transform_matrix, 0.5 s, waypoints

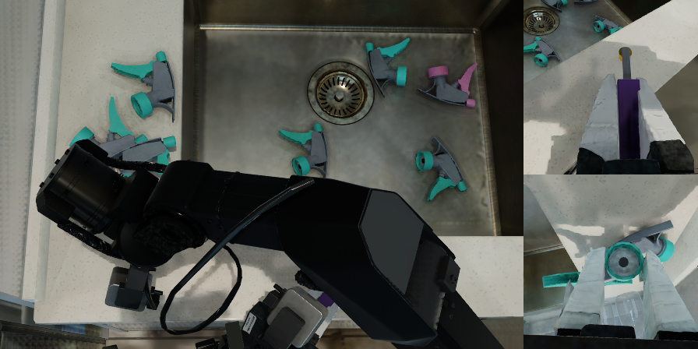R 364 50 264, 46 13 -88, 23 94 26, 30. L 186 -144 276, 52 -73 -44, -77 -63 15, 16. Camera 149 -25 1063, 24 -10 -97, -19 -98 5
right matrix: -0.857 0.232 0.461 0.364 0.321 0.939 0.125 0.050 -0.404 0.255 -0.879 0.264; gripper: 0.030
left matrix: 0.385 -0.766 0.516 0.186 -0.264 -0.627 -0.733 -0.144 0.885 0.146 -0.443 0.276; gripper: 0.016

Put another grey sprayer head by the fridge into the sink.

right matrix: -0.786 0.524 0.328 0.415 0.586 0.800 0.127 -0.063 -0.196 0.292 -0.936 0.251; gripper: 0.015
left gripper: 0.000
